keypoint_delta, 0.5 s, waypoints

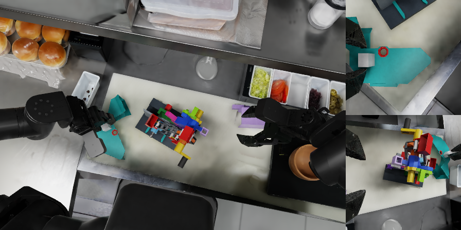R 205 829 170, -49 85 17, 31 -1 95, 55. L -246 1000 206, 11 99 6, -89 13 -43, 40. Camera 1110, 0 97 24, 100 0 0

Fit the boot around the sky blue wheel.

R500500500498500496501500505 L499515500526496512475503488
